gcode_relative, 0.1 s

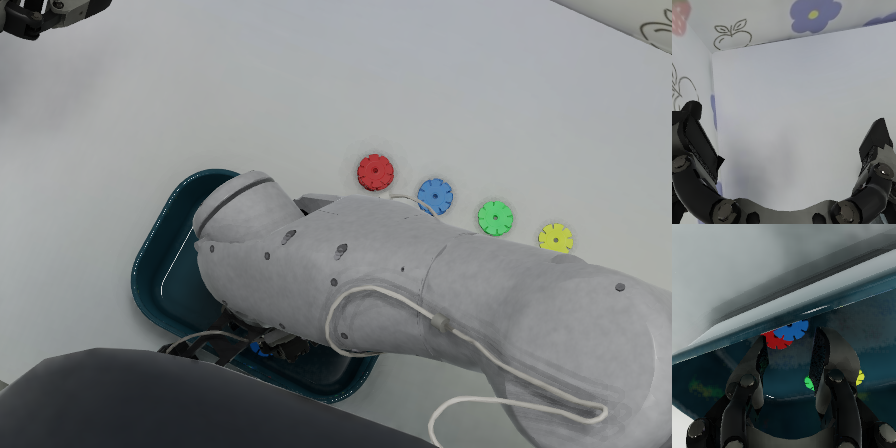R 245 82 33, -19 -1 -98, 50 86 -11, 37. L 460 349 243, 79 -20 -58, -26 -96 -3, 121. Camera 193 -10 1037, 17 7 -98, 37 -93 0

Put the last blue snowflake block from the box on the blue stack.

T1 G91 G1 X-0.1 Y0.3 Z-2.6 A0.0 B0.0 C0.0 S37.2
